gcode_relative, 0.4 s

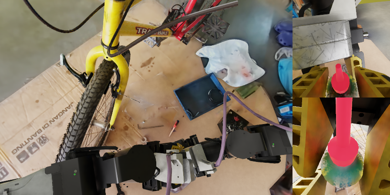R 2 -106 563, -9 92 -38, 99 11 3, 45. L -2 -114 606, -15 -88 -46, -99 16 1, 41. Camera 38 1 1061, 30 -14 -94, -19 -98 9

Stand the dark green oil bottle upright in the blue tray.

T1 G91 G1 X0.2 Y0.6 Z-1.9 A-0.3 B0.4 C0.0 S38.1
T2 G91 G1 X7.0 Y43.1 Z20.7 A0.2 B0.1 C2.9 S41.9
